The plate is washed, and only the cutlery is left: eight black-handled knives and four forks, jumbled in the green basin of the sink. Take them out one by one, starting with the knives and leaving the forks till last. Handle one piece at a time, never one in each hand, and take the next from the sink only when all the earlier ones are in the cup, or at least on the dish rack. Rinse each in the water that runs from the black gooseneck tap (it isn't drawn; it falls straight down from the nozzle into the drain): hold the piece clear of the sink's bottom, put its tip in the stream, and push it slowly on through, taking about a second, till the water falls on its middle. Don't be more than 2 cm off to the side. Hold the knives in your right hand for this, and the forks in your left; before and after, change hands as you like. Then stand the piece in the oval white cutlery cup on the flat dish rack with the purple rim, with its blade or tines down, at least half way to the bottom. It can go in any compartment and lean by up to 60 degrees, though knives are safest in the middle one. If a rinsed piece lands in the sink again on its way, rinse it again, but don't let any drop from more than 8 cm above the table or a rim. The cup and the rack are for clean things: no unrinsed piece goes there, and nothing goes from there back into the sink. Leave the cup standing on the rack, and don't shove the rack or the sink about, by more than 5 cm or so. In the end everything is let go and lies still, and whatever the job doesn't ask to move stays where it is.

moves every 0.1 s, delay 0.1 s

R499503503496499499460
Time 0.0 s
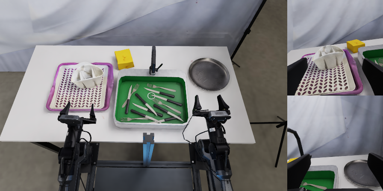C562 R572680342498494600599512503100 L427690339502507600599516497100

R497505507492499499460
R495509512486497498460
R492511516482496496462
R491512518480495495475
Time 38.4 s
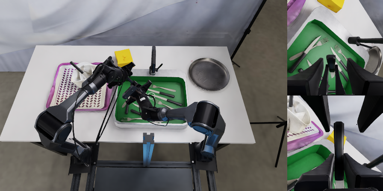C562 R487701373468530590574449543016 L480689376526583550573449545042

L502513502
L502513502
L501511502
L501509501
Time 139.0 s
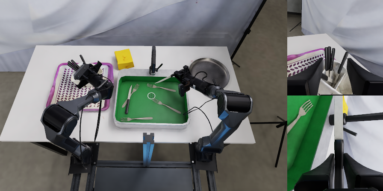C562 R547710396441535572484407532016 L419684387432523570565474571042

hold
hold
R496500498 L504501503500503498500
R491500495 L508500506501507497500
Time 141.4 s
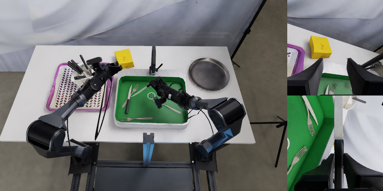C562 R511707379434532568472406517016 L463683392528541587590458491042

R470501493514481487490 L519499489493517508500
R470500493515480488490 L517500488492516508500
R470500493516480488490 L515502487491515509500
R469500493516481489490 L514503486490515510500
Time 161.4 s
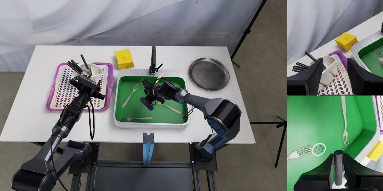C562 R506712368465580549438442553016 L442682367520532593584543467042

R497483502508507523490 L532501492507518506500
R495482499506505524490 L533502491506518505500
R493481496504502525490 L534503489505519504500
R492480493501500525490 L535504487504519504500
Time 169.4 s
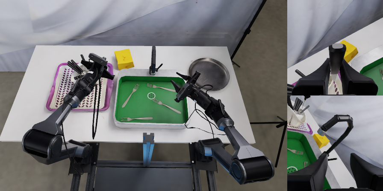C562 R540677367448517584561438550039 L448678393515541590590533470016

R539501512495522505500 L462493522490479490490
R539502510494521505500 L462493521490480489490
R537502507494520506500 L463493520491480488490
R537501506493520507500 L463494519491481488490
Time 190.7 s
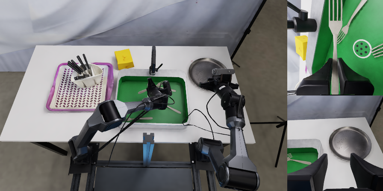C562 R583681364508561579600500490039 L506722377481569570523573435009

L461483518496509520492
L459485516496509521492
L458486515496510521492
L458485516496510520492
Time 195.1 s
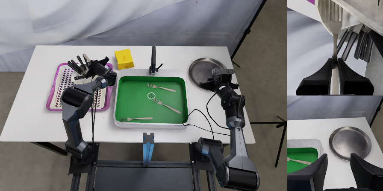C562 R583681364508561579600500490039 L422704409440538571428513432009

L499509498498501503492
L499507498498501503492
L499506498498501503492
L499506498498501503492
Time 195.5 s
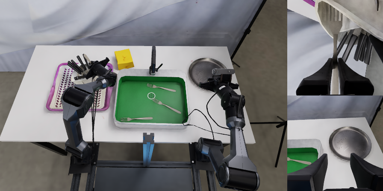C562 R583681364508561579600500490039 L422704409440538571428513432009

L499506498498501503492
L499505499
L499503499
hold
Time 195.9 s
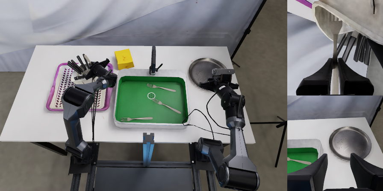C562 R583681364508561579600500490039 L422706409440538571427511433009

hold
hold
hold
L500500500500500500520
L500500500500500500520
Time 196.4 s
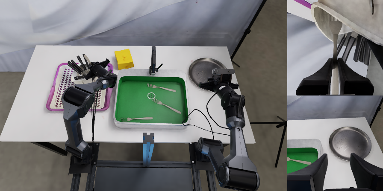C562 R583681364508561579600500490039 L421706409440537571427510433014

L500500500500500500514
hold
hold
hold
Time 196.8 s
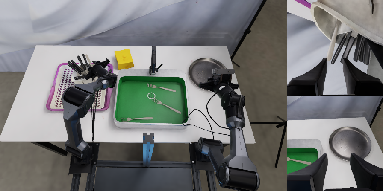C562 R583681364508561579600500490039 L421706409440537571427510433028

hold
hold
L504495495
L508491490
L515484482500499499500
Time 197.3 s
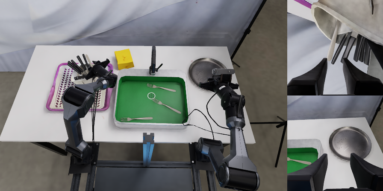C562 R583681364508561579600500490039 L423705408440537571426510433028

L519480475500498498500
L523488471498496491500
L525499469496494485500
L527510468495492480500
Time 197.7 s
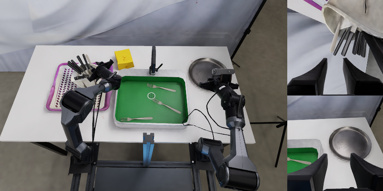C562 R583681364508561579600500490039 L430701401441540570428514432028

L529514469494491478500
L530514471494491477500
L531514472494491477500
L532514472494491478500
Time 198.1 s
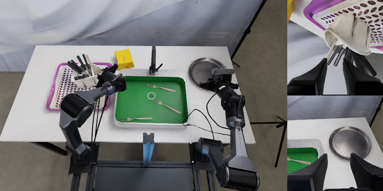C562 R583681364508561579600500490039 L440707390447559561440525424028

L533514472494490478500
L533513471493490478500
L533513471493490479500
L534512471492491480500
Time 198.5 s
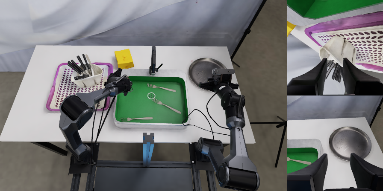C562 R583681364508561579600500490039 L449712382454572552453529417028

L535512471492491480500
L535511471491491481500
L535511471491491481500
L536510470490491482500
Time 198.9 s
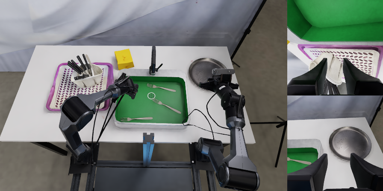C562 R583681364508561579600500490039 L459717372464584540467528410028

L536510470490491482500
L537510470489491483500
L537511470489492484500
L537511470489492485500
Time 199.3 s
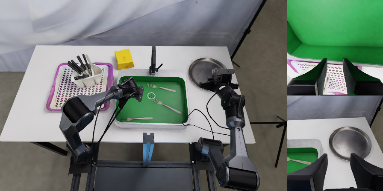C562 R583681364508561579600500490039 L469721362475593527480522405028

L537512469488492485500
L537512469488491486500
L538511470488491486500
L529507480492494489500
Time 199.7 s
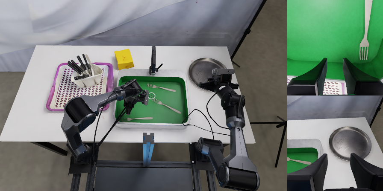C562 R583681364508561579600500490039 L479726351485598512490511401028

L527506483493494490500
L527507484493494490500
L527507484493494490500
L523504489495496492500
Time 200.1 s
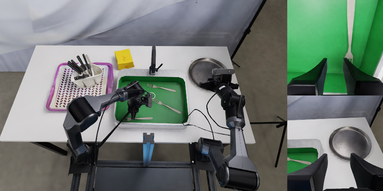C562 R583681364508561579600500490039 L485728344491600502497502400028

L520504492497497493500
L518505494497497493500
L518506494497496493500
L516506495498497494500
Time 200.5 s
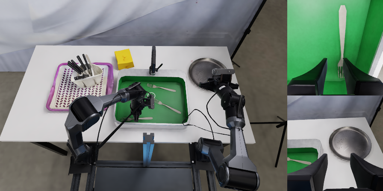C562 R583681364508561579600500490039 L488730341496600497500497400028

L515505495498497495500
L514505495498497495500
L513505494498497495500
L513505495498497495500
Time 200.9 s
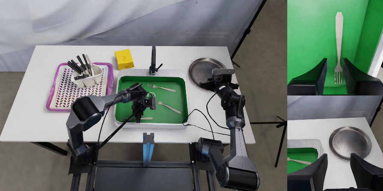C562 R583681364508561579600500490039 L491732339498600495502495400028

L510504496498498496500
L508503498499498497500
L507502499499499497500
L507501499500499497500
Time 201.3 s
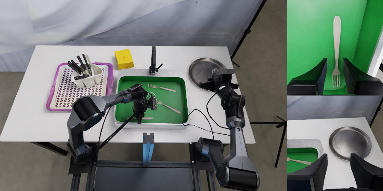C562 R583681364508561579600500490039 L492733338499600493503493400028

L507501499500499497500
L507501500500499497500
L505500500
L503500499
hold
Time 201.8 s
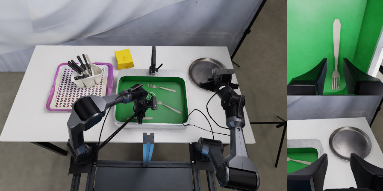C562 R583681364508561579600500490039 L494733338501600493504493400028

hold
hold
hold
L500508500500500500495
L500514499500500500495
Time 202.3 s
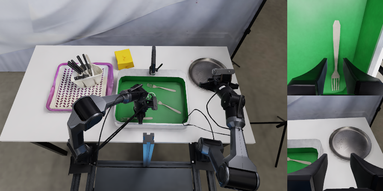C562 R583681364508561579600500490039 L494733338502600493504493400027

L500517499
L500515499
L501512499
L501510500
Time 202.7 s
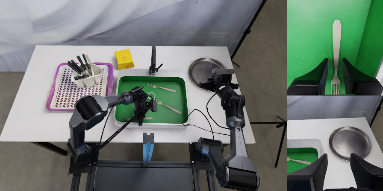C562 R583681364508561579600500490039 L494738338502600493504493400024

L501510500
L500510499
L500509499
L500507499
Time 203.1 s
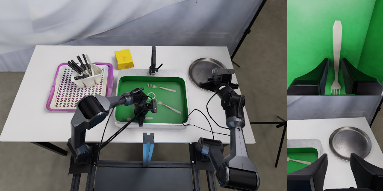C562 R583681364508561579600500490039 L494742337502600493505493400024

L500504500
hold
hold
hold
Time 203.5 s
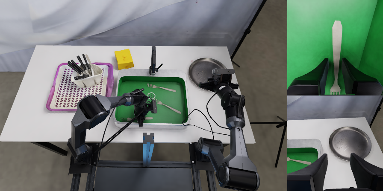C562 R583681364508561579600500490039 L494743337502600493505493400024

L500501500500500500477
L500501500500500500477
L500500500500500500491
L499500500500500500491
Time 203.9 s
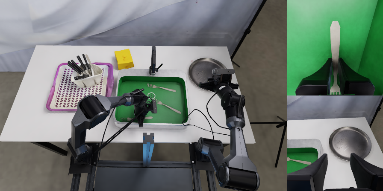C562 R583681364508561579600500490039 L494743337502600493505493400010

L499500500500500500491
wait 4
R505499499500503500500 L500493500
R510498497501505500500 L499485500
R517496494502508500500 L499472501
R522495492502510500500 L500461502
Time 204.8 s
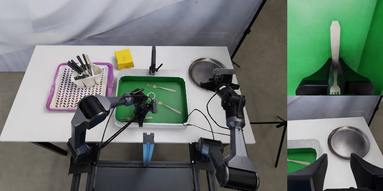C562 R585681364511562578599500486039 L494741337502600493504493400010

R525495491503512499500 L504454505
R525494489504512499500 L507452507503500500491
R525493488504512499500 L513457513509500500491
R524493487505512499500 L518462519514499501491
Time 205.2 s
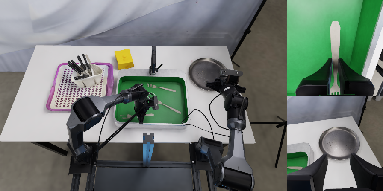C562 R592680362520560577597500475039 L496730338503600494504494400010

R523492486505512498500 L525468524518498501491
R523492485506512498500 L528472526520498501491
R522491484506512497500 L529477527521497501491
R521491483507512497500 L529479527522497501491
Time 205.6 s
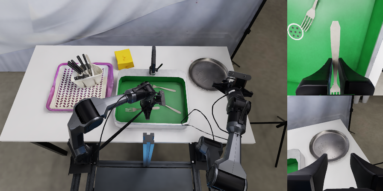C562 R600678358532556576592500462039 L504721344502599512505512401010

R513493488505508498500 L530479528522496499491
R507496493503504498500 L531478528523496498491
R502498497 L532478528524496497491
R501499498 L532478528524496497491
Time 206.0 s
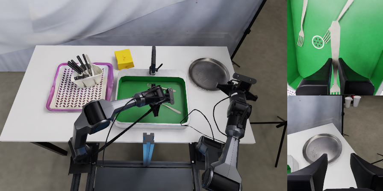C562 R604676355539553576589500454039 L515717353501593537507536407010

L533477527525496496491
L534475528526496495491
L534474527526497494491
L534473526526497493491
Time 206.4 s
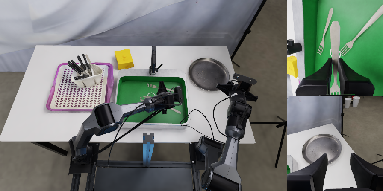C562 R605676354539552576589500454039 L524714360502583556509556418010

L533472524526498492491
L531472522525498491491
L523475517519499492491
L521476515517499492491
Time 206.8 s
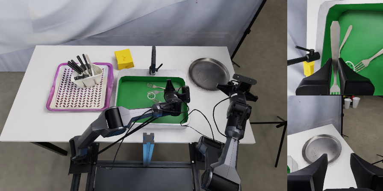C562 R605676354540551576589500454039 L533710367504566575513574434010

L519476513516500492491
L519477512515500493491
L516478510513500493491
L513479509512500493491
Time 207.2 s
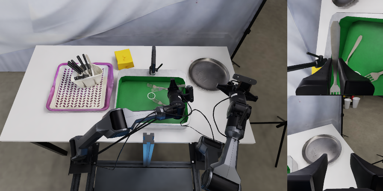C562 R605676354540551576589500454039 L539708371507554584515583446010

L511479509512500493491
L511479509512500494491
L510480509512500494491
L510480508512501494491
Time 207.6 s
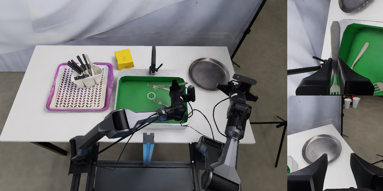C562 R605676354540551576589500454039 L541706373510546588517586453010

L508480507511500494491
L506482505508500495491
L504485503505500496491
L503486501504500497491
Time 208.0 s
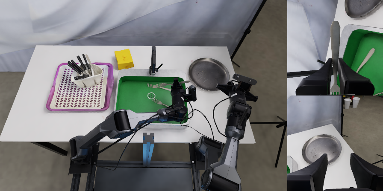C562 R605676354540551576589500454039 L543705375512540591519589459010

L503486501503500497491
L502486501503500497491
L502486501503500497491
L502488501503499497491
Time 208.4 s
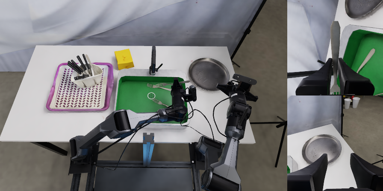C562 R605676354540551576589500454039 L544704375512539591519589459010

L502489501502499497491
L500491501
L498496501
L498498501
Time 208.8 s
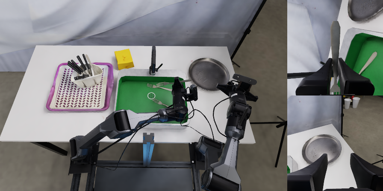C562 R605676354540551576589500454039 L545702375513537592521590461010

L498498501
L499498500
hold
hold
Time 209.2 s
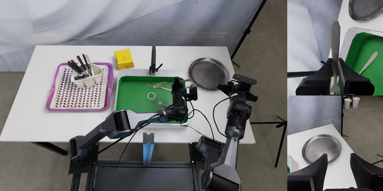C562 R605676354540551576589500454039 L544702375512537592522590461010

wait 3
L495502500
L491503500
L483507501
L479510502
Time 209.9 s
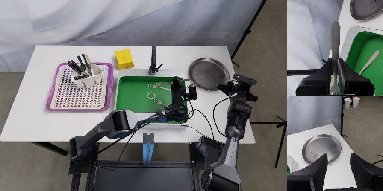C562 R605676354540551576589500454039 L542701375512536592523590462010

L477512501
L476512503
L475512504
L475512504
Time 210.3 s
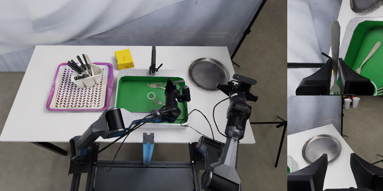C562 R605676354540551576589500454039 L535703374512536592522590462010

L474512504
L474512503
L474512503
L474512503
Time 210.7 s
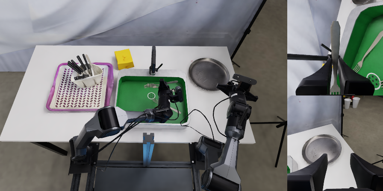C562 R605676354540551576589500454039 L527705375513536592522590462010

L473512503
L473512502500501501491
L471512503498500501491
L470512504497500500491
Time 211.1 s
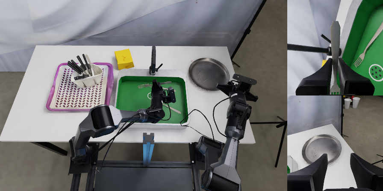C562 R605676354540551576589500454039 L518707375513536593522590462010

L466509507490498496491
L463507510485496493491
L466503511481495490491
L468503510479495488491
